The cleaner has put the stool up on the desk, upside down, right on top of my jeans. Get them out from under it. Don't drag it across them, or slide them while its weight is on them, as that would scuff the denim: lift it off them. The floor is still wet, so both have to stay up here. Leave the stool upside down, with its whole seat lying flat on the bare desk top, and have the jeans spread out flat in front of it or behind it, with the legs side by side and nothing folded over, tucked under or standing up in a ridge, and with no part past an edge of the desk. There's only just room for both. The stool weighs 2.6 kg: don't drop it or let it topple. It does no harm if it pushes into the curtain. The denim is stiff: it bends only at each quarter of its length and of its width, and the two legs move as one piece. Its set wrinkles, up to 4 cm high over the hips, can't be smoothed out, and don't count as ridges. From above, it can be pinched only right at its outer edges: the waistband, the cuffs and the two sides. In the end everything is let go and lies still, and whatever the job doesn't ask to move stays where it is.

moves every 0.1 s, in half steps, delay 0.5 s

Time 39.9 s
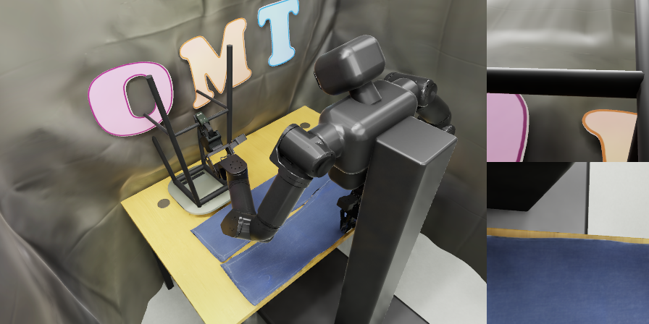C541 R578799472468591474436500577010e662710517 L442686528458427554456568559014e491719418

L500538496493500496490
L498536499491500495490
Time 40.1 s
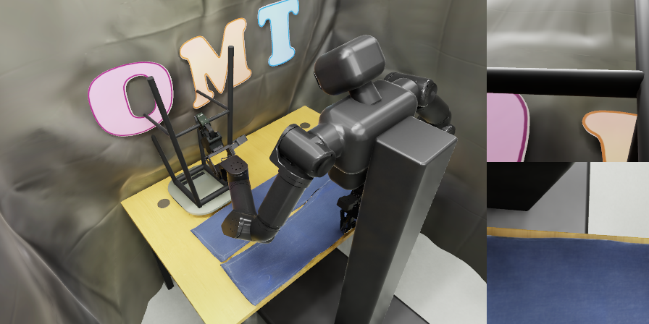C541 R578799472468591474436500577010e662710517 L442686527458427554456568558014e492719417

L496532502491500495490
L495532504491498495490
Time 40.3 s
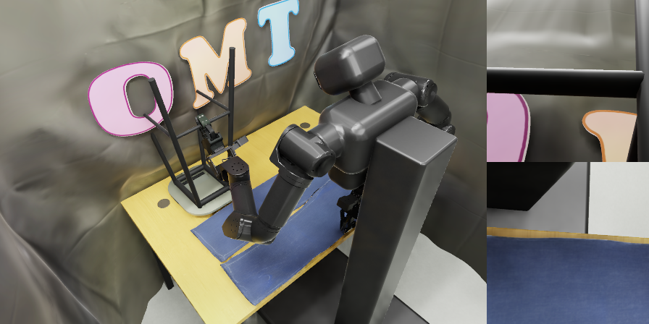C541 R578799472468591474436500577010e662710517 L443687527458427554456568558014e492719416

L495532504491498495490
L495532504491500495490
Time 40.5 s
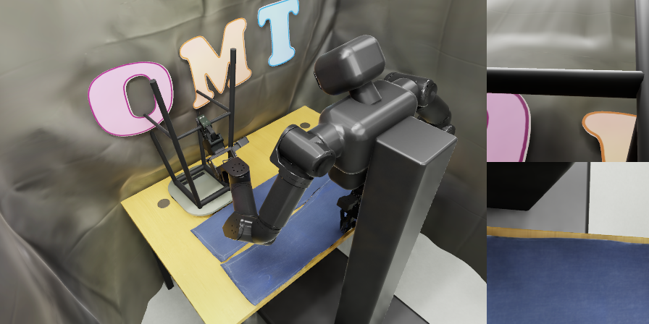C541 R578799472468591474436500577010e662710517 L444688526458426553456568559014e493719416

L495530504493500496490
L493530503493500496490
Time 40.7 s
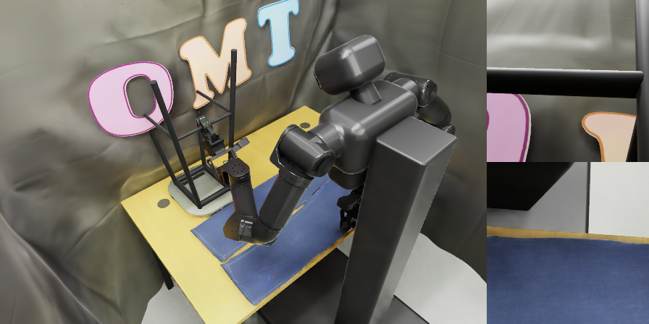C541 R578799472468591474436500577010e662710517 L444688526459426554456568559014e493719415

L493524503493498496490
L496520502495498497490
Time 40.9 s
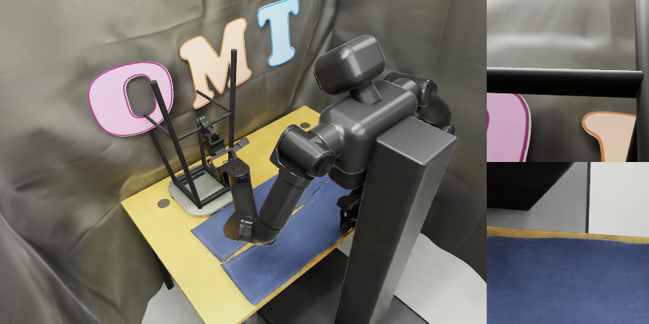C541 R578799472468591474436500577010e662710517 L444688526459426554456568559014e493719415

L497516501
L497512501
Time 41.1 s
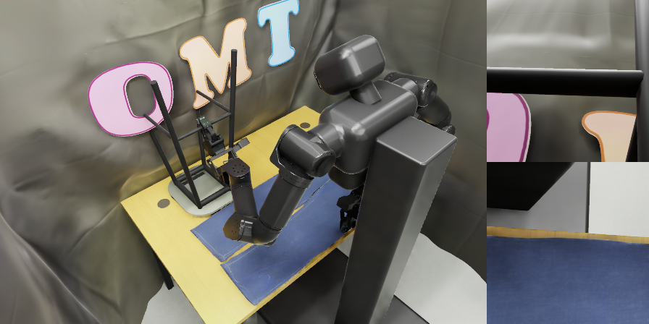C541 R578799472468591474436500577010e662710517 L444688526459427554456568558014e493719415

L499508502
L499506502
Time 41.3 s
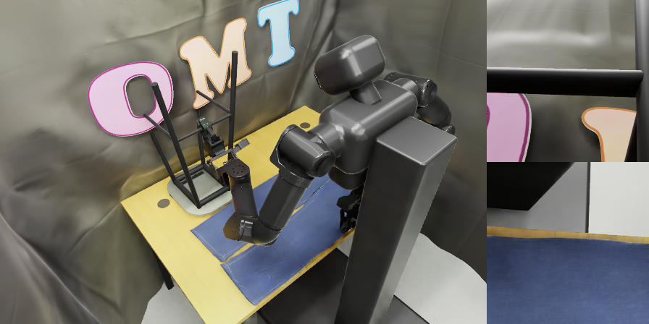C541 R578799472468591474436500577010e662710517 L444689526458428555456569558014e493719415

L499506502
L500506500
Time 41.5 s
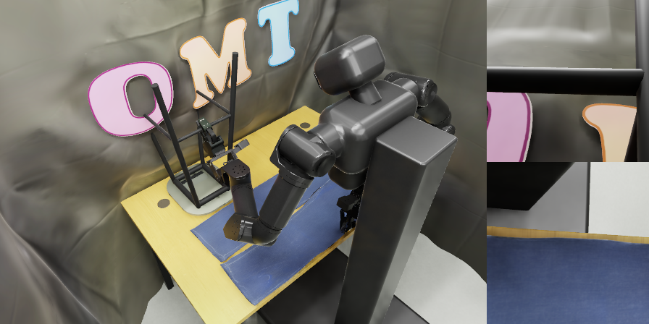C541 R578799472468591474436500577010e662710517 L443690526458428555456570557014e493719415

L500504500
hold
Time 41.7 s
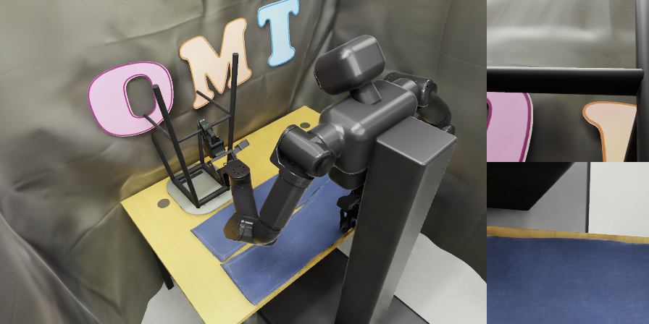C541 R578799472468591474436500577010e662710517 L443691526457428555456570557014e493719415

hold
R499500502500504500491 L500502500498500499540
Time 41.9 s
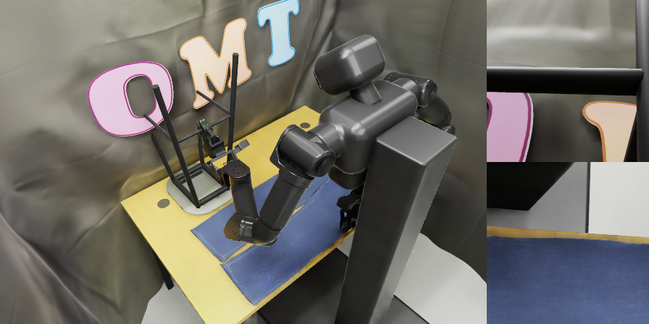C541 R578799472468591474436500577010e662710517 L443691526457429555456570556014e493719415

R496500502500506500491 L500502500498500499540
R497500501 L513522482500500500540
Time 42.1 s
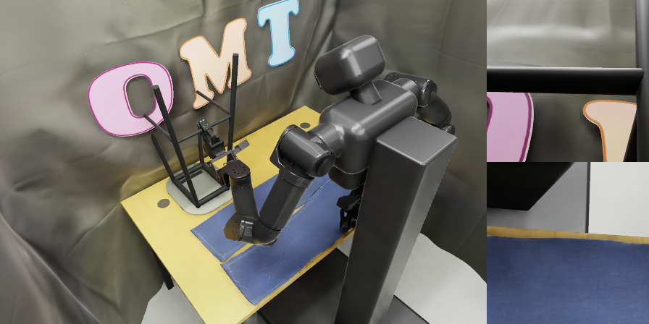C541 R578799472468591474436500577010e662710517 L443691526457429556456570556014e493719415

R497500501 L525544466500500500525
L523544470498502499512
R499500502 L517546468498502499509
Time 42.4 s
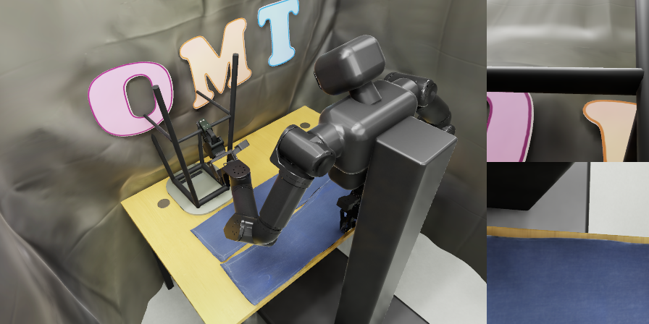C541 R578799472468591474436499577010e662710517 L443691526457429556456570556017e493719415

R497500501499502497492 L516554463500500500506
R496500502 L512560465
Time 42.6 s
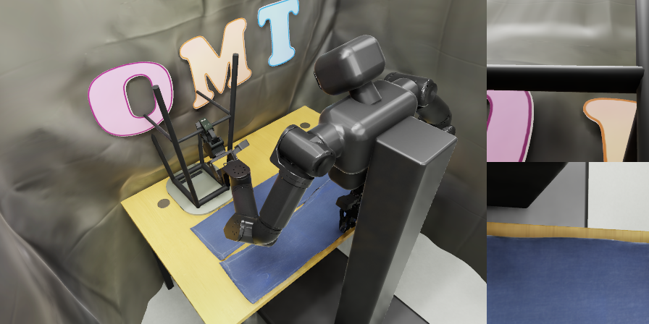C541 R577799473468591475438499578010e662710517 L444692526457429556456570556047e494720414

L505538480
L503530483
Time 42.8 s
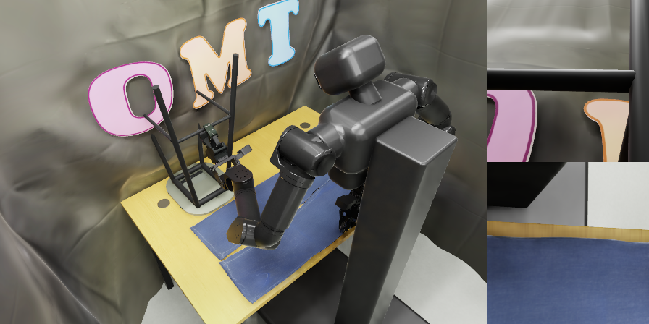C541 R577799473468591475438499578010e662710517 L446696522457429556456570556062e495720412

L503532480
L502536482
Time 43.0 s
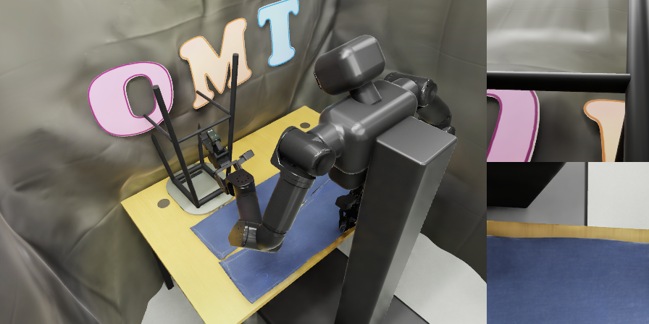C541 R577799473468591475438500578010e662711517 L448700519458428556456570557067e497720409

L501528487
L500522488
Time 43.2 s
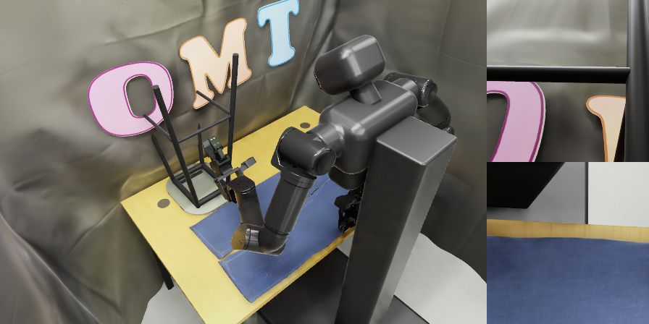C541 R577799473468592475438500579010e661711516 L449706516457429556456570556069e498720407

L502520489
L501516491
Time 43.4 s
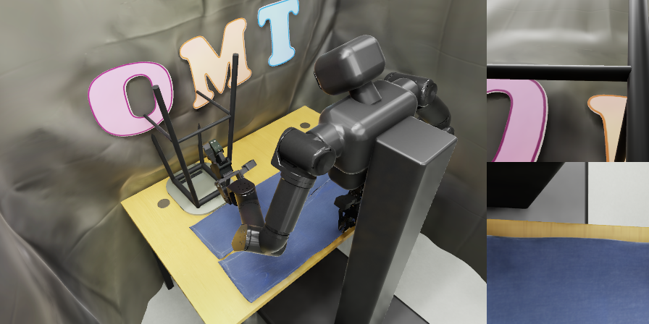C541 R576799473468592475438500579010e661711516 L449708514457429556456570556069e499720406

L501516491
L501514491
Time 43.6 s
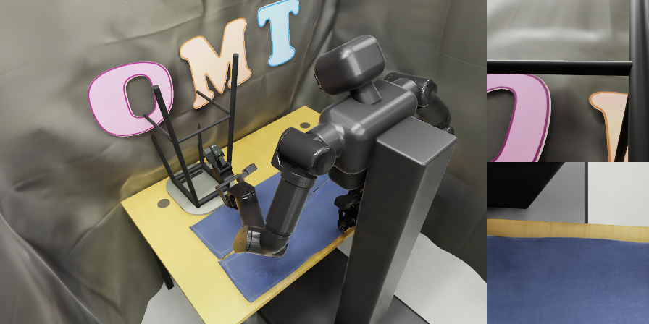C541 R576799473468591475438500579010e661711516 L450711512457429556456570556069e500720406

L500516493
L501512494
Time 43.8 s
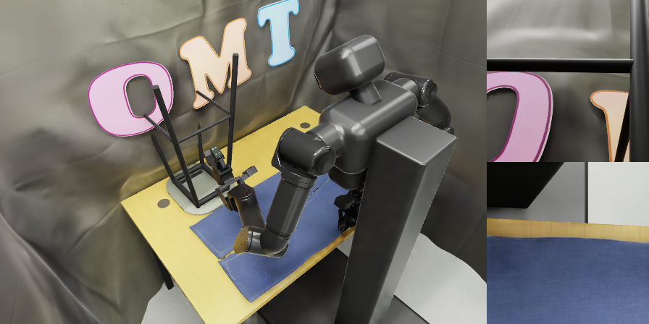C541 R576799473468592475439500579010e661711516 L450713511457429556456570556069e500720406

L500508496
L501504498
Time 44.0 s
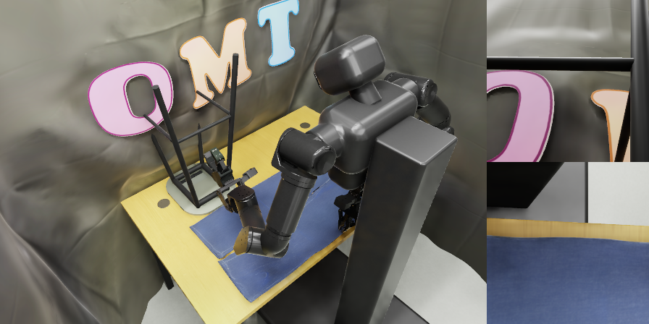C541 R576799473468592475439500579010e661711516 L450714510457429556456570556069e500721405

hold
hold
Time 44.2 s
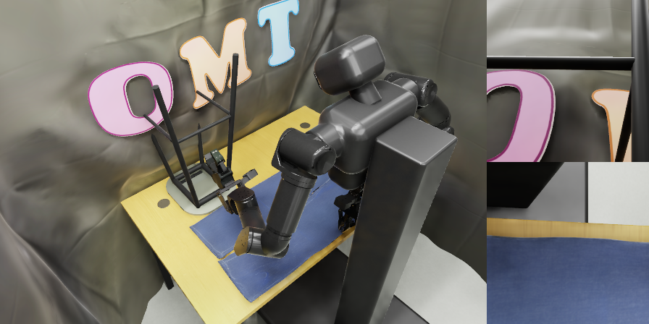C541 R576799473468592475439500579010e661711516 L450716510457429556456570556069e500721405

R502500497
R503500495
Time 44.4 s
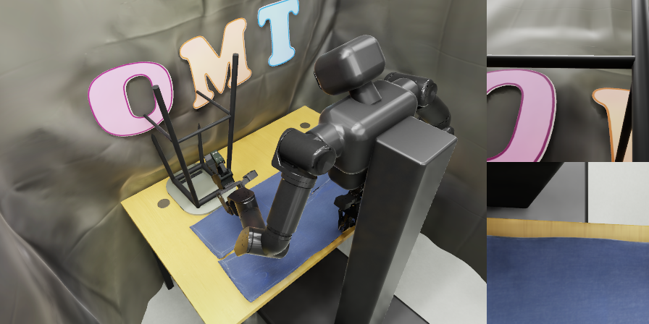C541 R576799473468592475439500579010e661711516 L450716509457429556456570556069e501721405

R504500493
R505500491
R504500493
R504500493
R504500493499498502518
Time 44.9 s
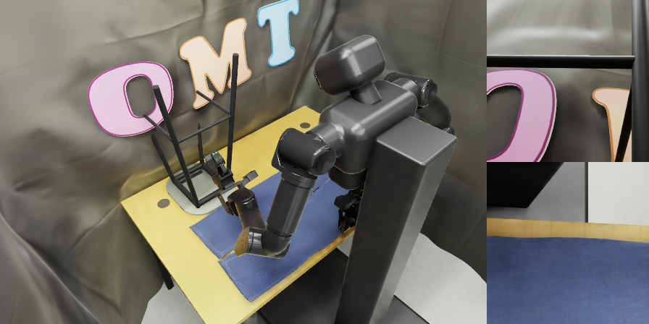C541 R576799473468592475439500579010e661711516 L450717509457429556456571556069e501721405

R503498495499498502518
R505498496498498499515
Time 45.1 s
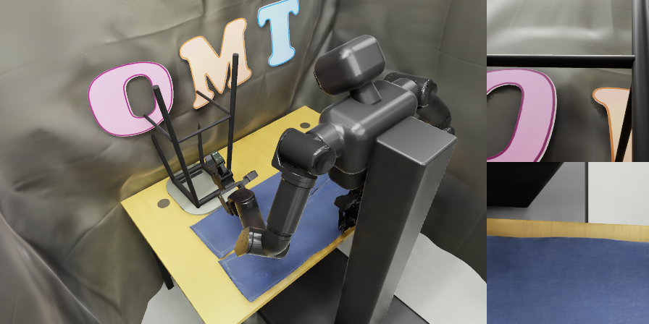C541 R577799473468592476439500579010e662711516 L450717509457429556456571556069e501721405

R501498498500498500505
R505474510
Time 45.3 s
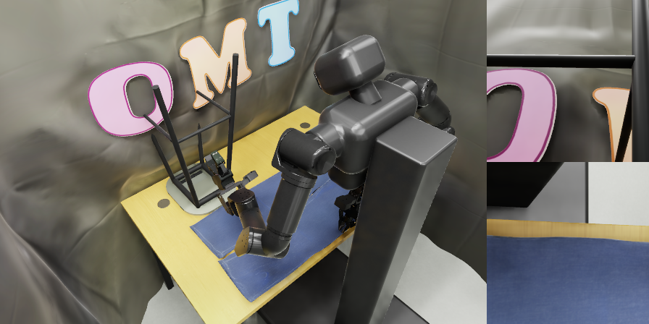C541 R577799473468592476439500579010e662711516 L450717509457429556457571556069e501721405

R515448518
R519432542
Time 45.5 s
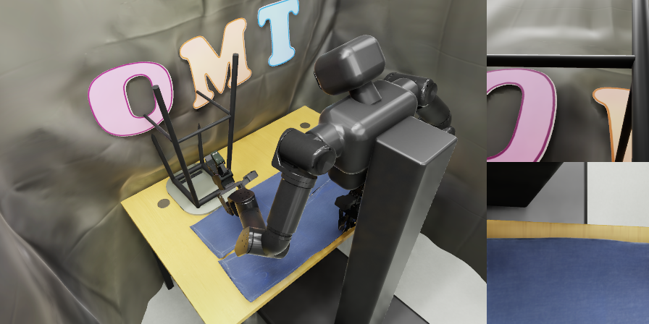C541 R577799473468591475439499579017e662711516 L450717509457429556457571556069e501721405

R517424560
R517422576
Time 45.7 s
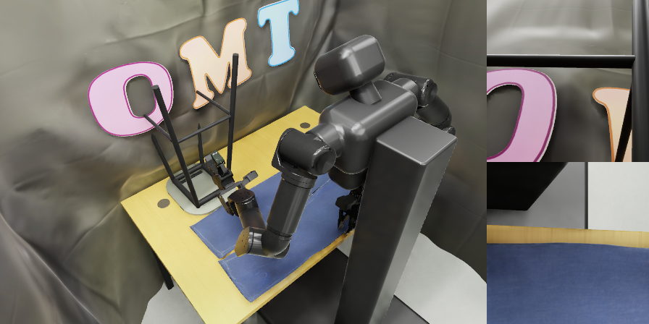C541 R577799472468591475438500579026e662711516 L450717509457429556457571556069e501721405

R514422579
R507456549
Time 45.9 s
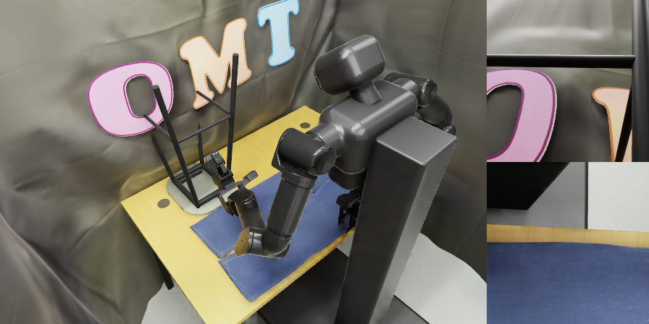C541 R578795473468591475438500578027e664709518 L450717509457429556457571556069e501721405

R499486516
hold
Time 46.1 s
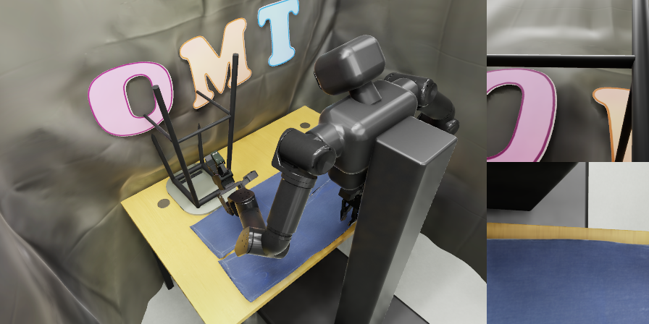C541 R581788478468591474438500578027e667704521 L450717509457429556457571556069e501721405

hold
hold
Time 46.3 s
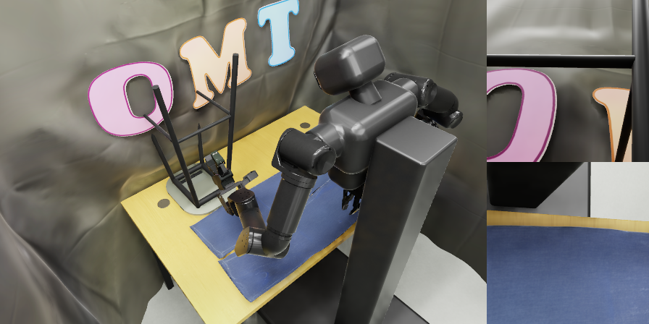C541 R583780485468591474438501578027e670698526 L450717509457429556457571556069e501721405

R492518479500502500506
R484536457500502500506
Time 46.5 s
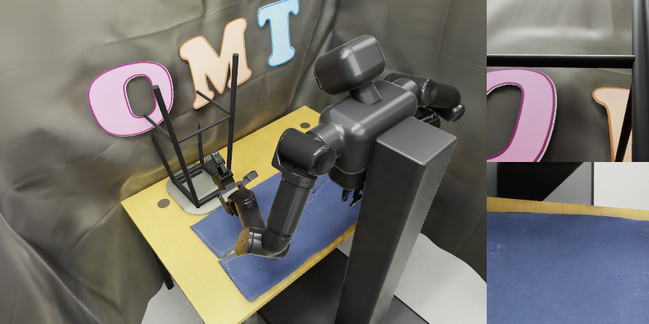C541 R583777489468591475438499578027e671694529 L450717509457429556457571556069e501721405

R489532458
R487532459498502499507
R483542455500504500506
R489532460
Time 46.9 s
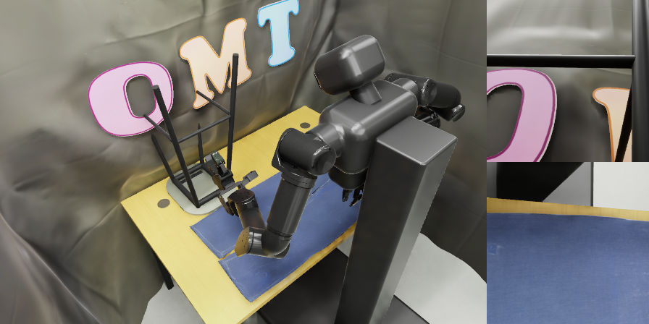C541 R583777489468591476438499579028e671696528 L450717509457429556457571556069e501721405

R492534464498500499506
R488538467500500500505
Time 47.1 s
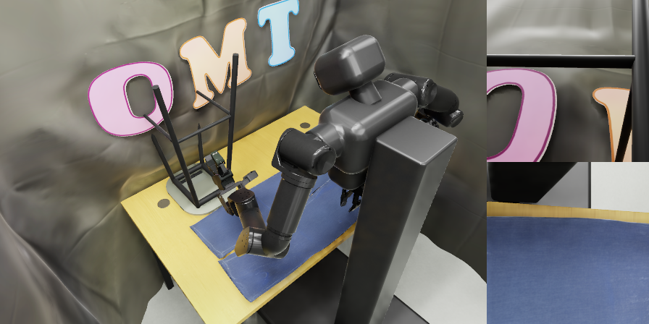C541 R581780484468591475439499579032e669700525 L450717509457429556457571556069e501721405

R492534467
R497532482
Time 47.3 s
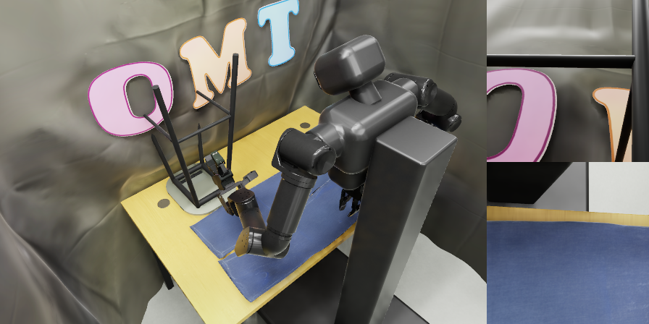C541 R579784481467591476440499580036e668703522 L450717509457429556457571556069e501721405

R500532493
R501528498
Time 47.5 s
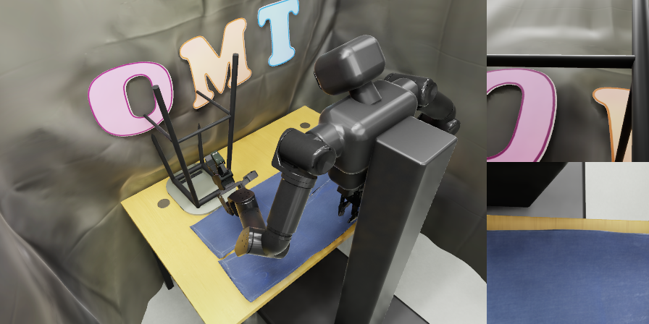C541 R578787477467591476440500580039e666706519 L450717509457429556457571556069e501721405

R497516501
R497514501
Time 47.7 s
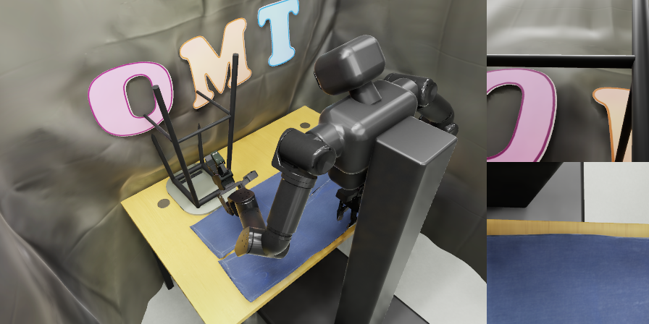C541 R577791474467591476440500580042e664709517 L450717509457429556457571556069e501721405

R497514501
R499516502
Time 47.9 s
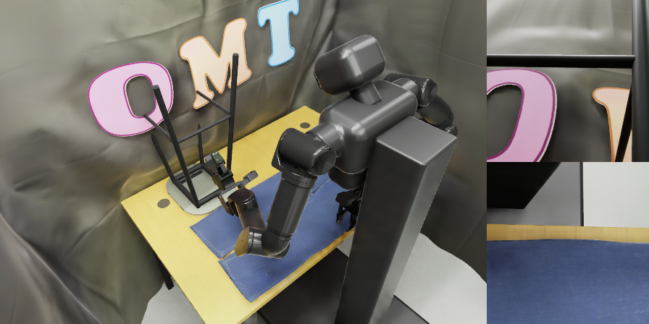C541 R577794472467591476440500580043e663710515 L450717509457429556457571556069e501721405

R499514502
R499510502500502500460
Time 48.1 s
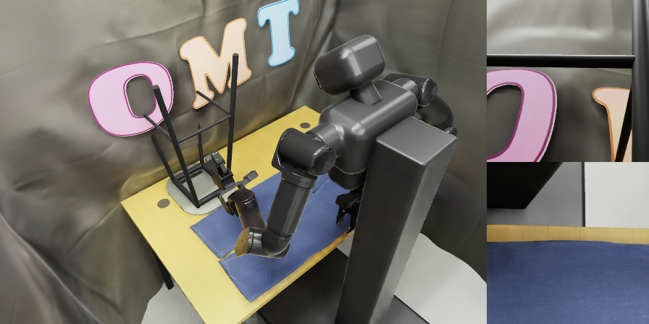C541 R577796472467591476440500580043e663710515 L450717509457429556457571556069e501721405

R498504499500502500460
R502502497501500498471
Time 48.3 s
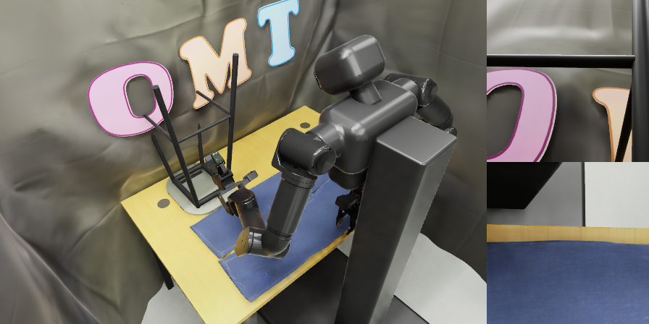C541 R577798472467591475440500580043e663711515 L450717509457429556457571556069e501721405

R507504497499500497490
R506504499499500497491
